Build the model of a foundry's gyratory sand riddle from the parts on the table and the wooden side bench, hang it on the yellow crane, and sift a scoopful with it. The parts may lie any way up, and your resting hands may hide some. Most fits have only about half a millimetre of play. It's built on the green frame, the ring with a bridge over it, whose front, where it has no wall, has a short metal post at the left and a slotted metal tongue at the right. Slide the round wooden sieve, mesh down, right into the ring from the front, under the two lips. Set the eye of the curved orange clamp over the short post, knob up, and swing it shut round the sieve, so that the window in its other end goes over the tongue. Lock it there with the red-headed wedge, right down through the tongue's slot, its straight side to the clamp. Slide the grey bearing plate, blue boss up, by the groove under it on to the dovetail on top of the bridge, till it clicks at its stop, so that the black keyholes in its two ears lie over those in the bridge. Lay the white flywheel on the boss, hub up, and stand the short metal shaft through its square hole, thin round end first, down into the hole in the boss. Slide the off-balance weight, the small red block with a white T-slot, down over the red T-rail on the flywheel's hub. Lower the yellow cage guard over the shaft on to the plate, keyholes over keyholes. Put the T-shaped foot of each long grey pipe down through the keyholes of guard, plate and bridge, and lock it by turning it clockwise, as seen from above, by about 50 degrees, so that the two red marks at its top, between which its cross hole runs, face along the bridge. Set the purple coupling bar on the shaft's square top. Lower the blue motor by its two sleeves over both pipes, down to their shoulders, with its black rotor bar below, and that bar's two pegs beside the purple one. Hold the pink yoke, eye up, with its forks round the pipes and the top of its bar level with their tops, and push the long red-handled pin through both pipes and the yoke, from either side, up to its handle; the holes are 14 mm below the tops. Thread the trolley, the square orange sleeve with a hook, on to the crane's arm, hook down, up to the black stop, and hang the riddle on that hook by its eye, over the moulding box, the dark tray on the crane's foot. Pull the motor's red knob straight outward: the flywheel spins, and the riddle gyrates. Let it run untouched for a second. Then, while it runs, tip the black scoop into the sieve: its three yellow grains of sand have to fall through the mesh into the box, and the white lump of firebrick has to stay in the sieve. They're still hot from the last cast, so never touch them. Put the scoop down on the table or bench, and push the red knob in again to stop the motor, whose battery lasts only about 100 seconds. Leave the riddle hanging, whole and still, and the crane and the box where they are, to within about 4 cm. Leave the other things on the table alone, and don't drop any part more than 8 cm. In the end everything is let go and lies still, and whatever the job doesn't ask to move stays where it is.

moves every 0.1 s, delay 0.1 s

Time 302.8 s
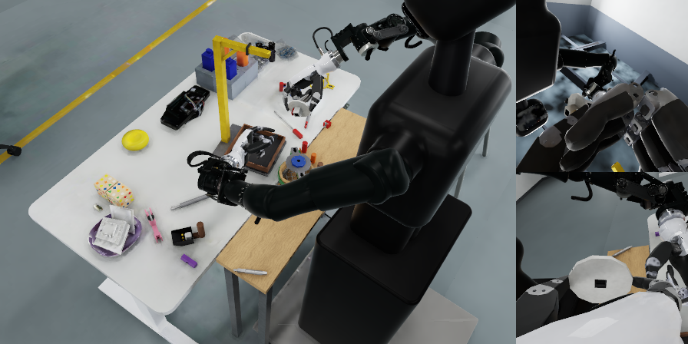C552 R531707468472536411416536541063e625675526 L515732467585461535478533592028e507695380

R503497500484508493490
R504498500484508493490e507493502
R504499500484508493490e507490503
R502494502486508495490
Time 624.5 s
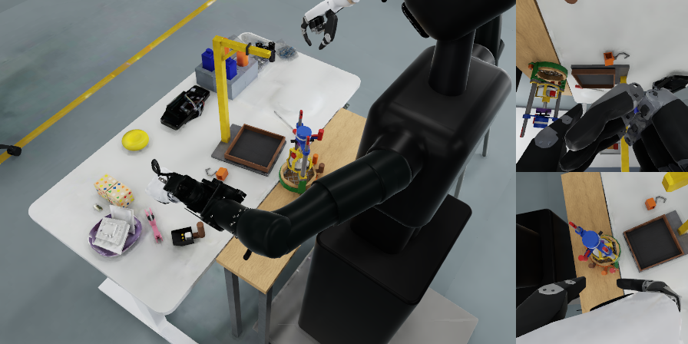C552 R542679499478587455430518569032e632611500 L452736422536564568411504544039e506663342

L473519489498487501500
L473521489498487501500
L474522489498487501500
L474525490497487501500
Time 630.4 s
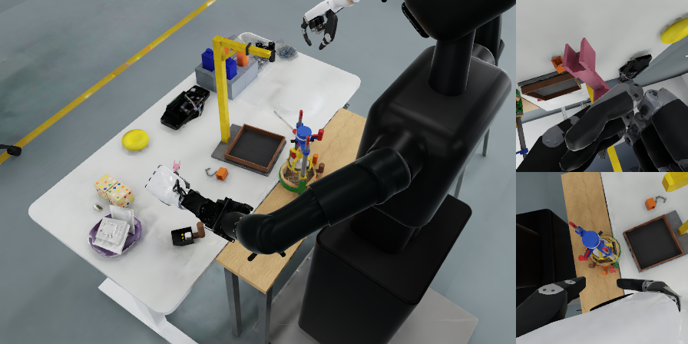C552 R542679499478587455430518569032e632611500 L446745438516551585414465537019e505683352

L525490510505509503490
L529492512504509502490
L533492513504510502490
L521495507503507501490
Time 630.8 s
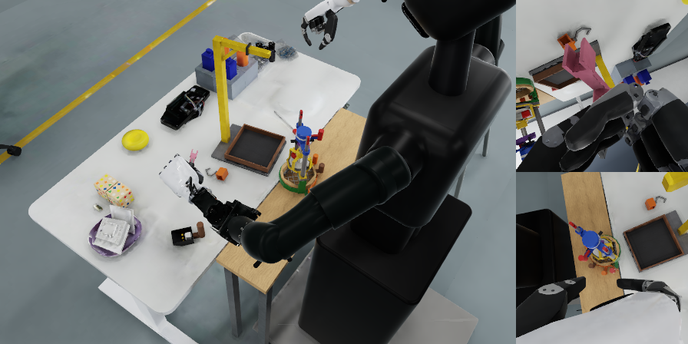C552 R542679499478587455430518569032e632611500 L458740444525546585422458546019e507684349

L521501507501505499490e507509494
L528504511501506498490e508512495
L535505514502507497490
L524503509501505498490
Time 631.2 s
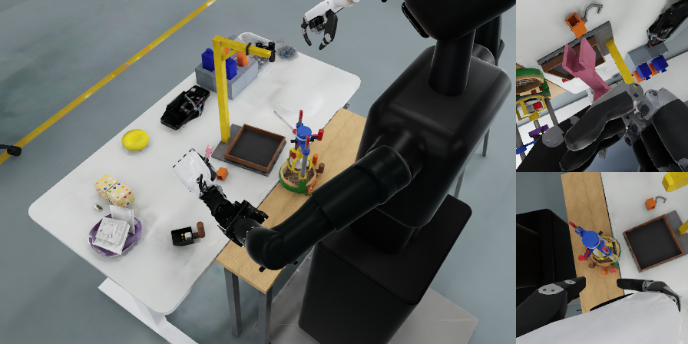C552 R542679499478587455430518569032e632611500 L468740447533545583426458552019e509687347

L523506509500504497490
L528510511499504495490
L535512514499505494490e508515500
L524508509499503496490e509515498
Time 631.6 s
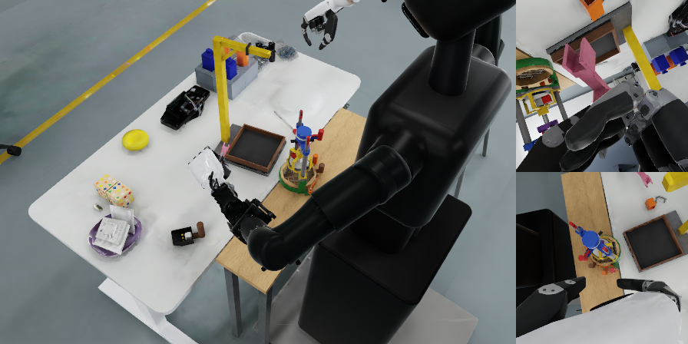C552 R542679499478587455430518569032e632611500 L478743452541543580428461557019e509689348

L522509507499501495490
L527512509498502495490
L535514512497503494490
L524509508498502496490
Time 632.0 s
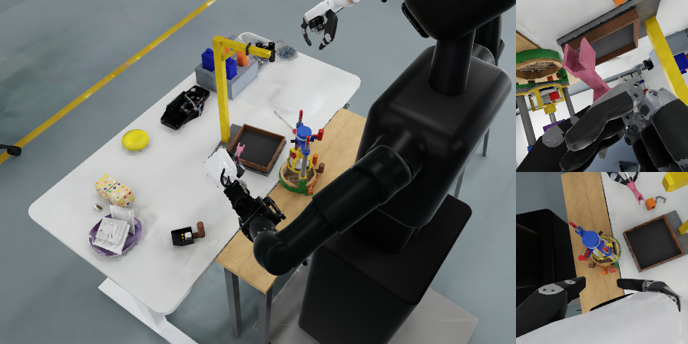C552 R542679499478587455430518569032e632611500 L488747455546543578427467560019e512693348

L525510506497501496490e508511500
L529514505495499495490e510514500
L536515506495499493490
L524509504497500495490
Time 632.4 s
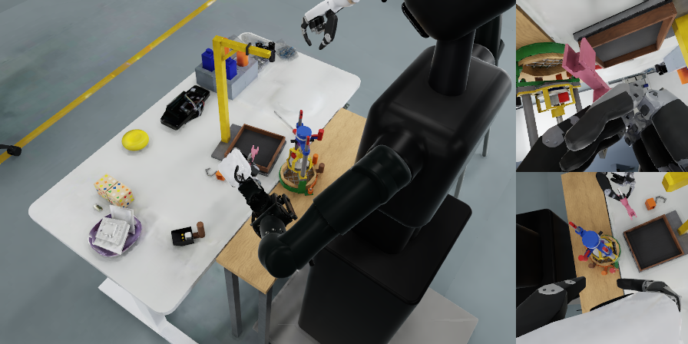C552 R542679499478587455430518569032e632611500 L499752458548545575426475562019e514697349

L522513497493495496490
L523519490488490496490
L522512493493494496490
L510509487493493498490e512509494
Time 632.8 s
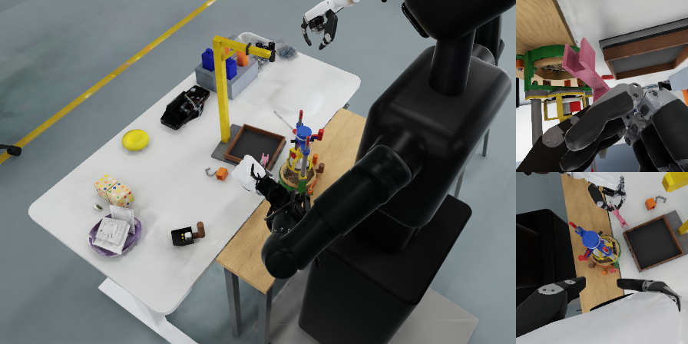C552 R542679499478587455430518569032e632611500 L508758456544551574420486558019e516700350

L502513478489488499490e514511492
L501514474489487499490
L498511476490488499490
L498508481492491499490
